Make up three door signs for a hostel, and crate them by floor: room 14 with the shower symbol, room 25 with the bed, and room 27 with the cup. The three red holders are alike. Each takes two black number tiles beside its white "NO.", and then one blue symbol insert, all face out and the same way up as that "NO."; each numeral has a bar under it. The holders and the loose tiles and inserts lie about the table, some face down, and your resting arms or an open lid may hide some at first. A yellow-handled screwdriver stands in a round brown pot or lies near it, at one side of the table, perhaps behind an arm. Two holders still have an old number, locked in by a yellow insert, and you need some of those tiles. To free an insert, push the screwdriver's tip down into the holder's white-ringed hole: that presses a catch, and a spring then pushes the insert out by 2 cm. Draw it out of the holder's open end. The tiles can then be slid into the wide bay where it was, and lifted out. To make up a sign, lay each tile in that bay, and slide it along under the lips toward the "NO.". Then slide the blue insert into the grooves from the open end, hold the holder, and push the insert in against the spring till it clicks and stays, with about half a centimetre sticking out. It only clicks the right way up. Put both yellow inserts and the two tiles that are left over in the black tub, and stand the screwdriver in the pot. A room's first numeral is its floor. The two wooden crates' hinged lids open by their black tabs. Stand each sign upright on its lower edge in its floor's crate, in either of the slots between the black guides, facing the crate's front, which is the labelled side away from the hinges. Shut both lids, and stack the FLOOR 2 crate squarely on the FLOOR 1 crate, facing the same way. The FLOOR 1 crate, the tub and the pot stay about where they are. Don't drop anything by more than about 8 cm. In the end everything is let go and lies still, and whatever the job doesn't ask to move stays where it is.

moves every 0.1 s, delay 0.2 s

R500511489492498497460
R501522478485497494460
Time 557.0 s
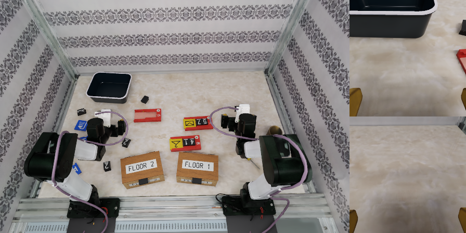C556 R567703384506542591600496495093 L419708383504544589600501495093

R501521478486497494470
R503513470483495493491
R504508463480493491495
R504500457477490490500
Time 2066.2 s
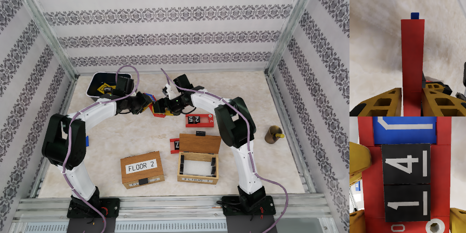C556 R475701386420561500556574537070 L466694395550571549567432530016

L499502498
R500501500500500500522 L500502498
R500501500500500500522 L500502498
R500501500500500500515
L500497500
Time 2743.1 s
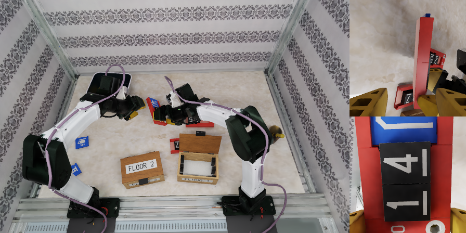C556 R477696372420560508560576525070 L459681377555574538572435525043

R499506497 L509500507
R499505498 L509499507
R500503500 L507498507
L506497507
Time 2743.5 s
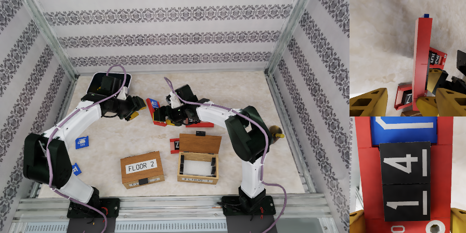C556 R477697371421561507560576525070 L460682377555575537572435524043

R501500502 L506497506
L506497506
L505496506
L503495506
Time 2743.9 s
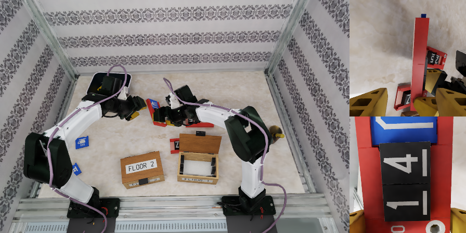C556 R477697372422561509561575525070 L461683377555575537572435524043

L502495504
L501497502
hold
hold
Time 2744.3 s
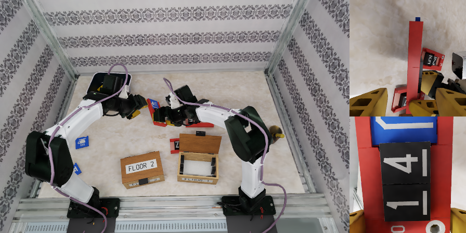C556 R477697372422561509561575525070 L462682379556574538571434524043

hold
L506502506504501498500
L513503512508501496500
L516509511507502496500
L514517506504502497500
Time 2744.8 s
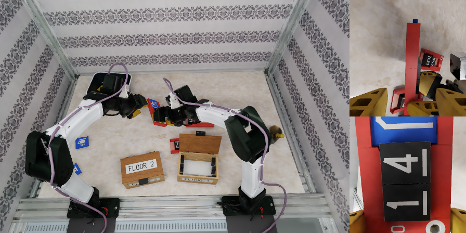C556 R477697372422561509561575525070 L463681381557572540570432521043

L510524500
L507524498
L504519497
L502517497
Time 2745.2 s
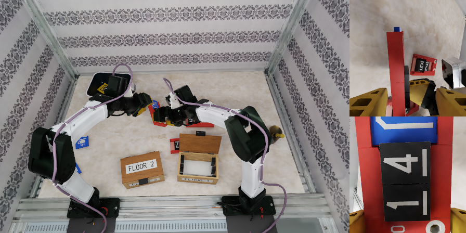C556 R477697372422561509561575525070 L467683383560568542569429517043

L501517496497500500500
L501520495496500501500
L502522494495500501500
L502521494496501502500
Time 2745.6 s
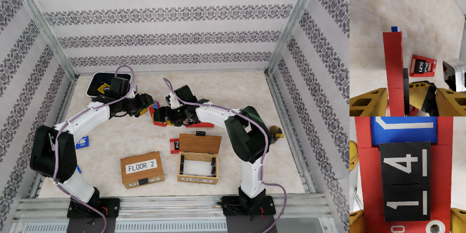C556 R477697372422561509561575525070 L469685384560567543568429516043

L500518494496500502500
L499516494497500501500
L498513494
L497512494
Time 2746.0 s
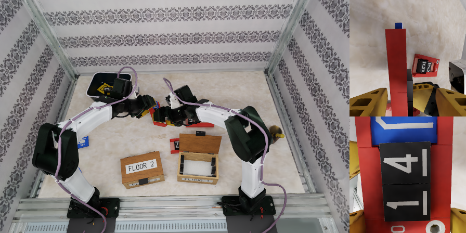C556 R477697372422562509562575525070 L470687384560569541569429517043

L497513493497500501500
L497514493497500501500
L497511494
L498506496
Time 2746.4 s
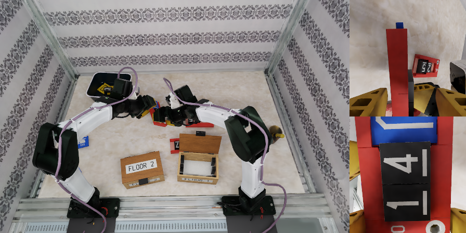C556 R477697372422562509562575525070 L470689383560569541569430518043

hold
hold
hold
hold
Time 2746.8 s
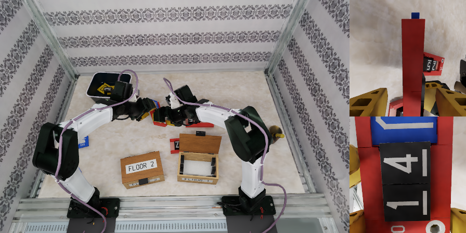C556 R477697372422562509562575525070 L470690382559570540569430519043

L500500500500500500464
L500499500500500500464
L500499500500500500482
L500499500500500500493
L500499500500500500493
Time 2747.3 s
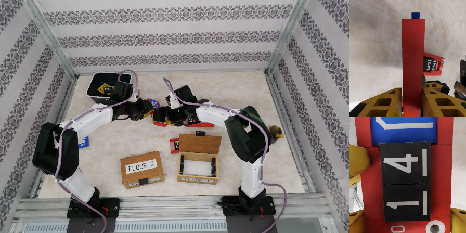C556 R477697372422562509562575525070 L470691382559570540569430519016

L500499500500500500493
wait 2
R500500500499500500522
R500500499499500500522
R500500500499500500515
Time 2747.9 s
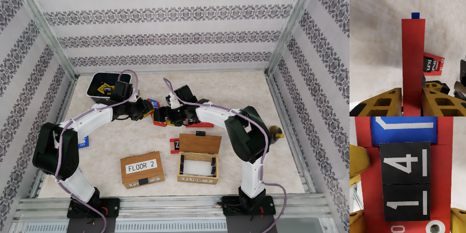C556 R477697372422561509561575525076 L470691382559570540569430519016

hold
R501503500
R501504500
R510502496498500498500
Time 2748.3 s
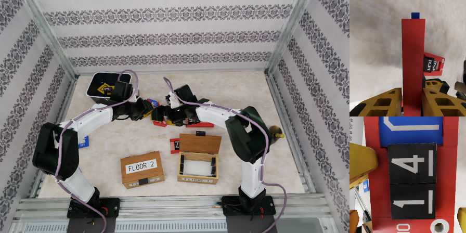C556 R477696372421561509560575526091 L470691382559570540569431519016

R519499494497500497500
R528492492498500496500
R533488492498500496500
R533491491498500496500
R525500489497500495500
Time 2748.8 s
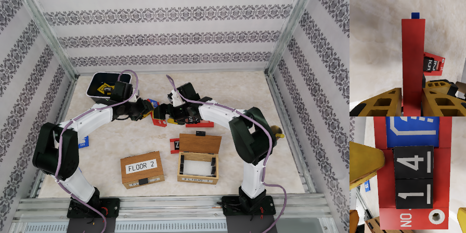C556 R482690373421560511561575526091 L470691382559570540569431519016

R521506488498501494500
R518509488499502494500
R517511490500503494500
R512516493499503494500
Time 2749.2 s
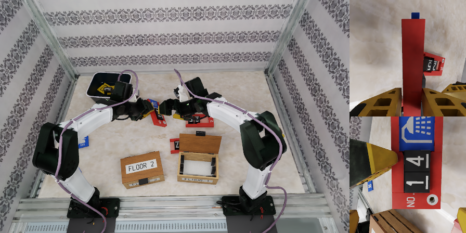C556 R486684372421559513560574529091 L470691382559570540569431519016

R507521495498502494500
R504525496497502494500
R502527496497501494500
R500528497497501494500
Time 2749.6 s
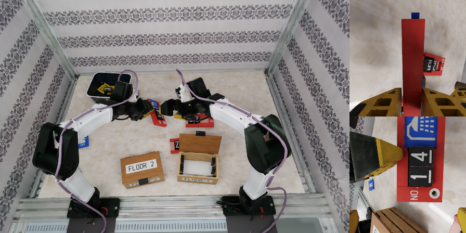C556 R487683371421559515561574529091 L470691382559570540569431519016

R499528497497501494500
R499528497496501494500
R500528498496502494500
R501528499496502495500
R501528499496502495500
R501528499496502495500
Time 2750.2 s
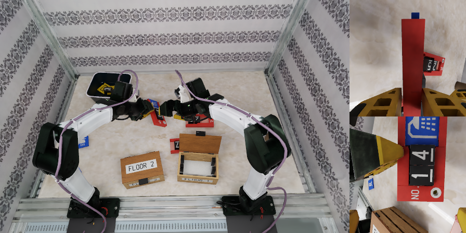C556 R487683371421559514561574530091 L470691382559570540569431519016

R502527498496502495500
R502521498497502496500
R502510500499501498500
hold
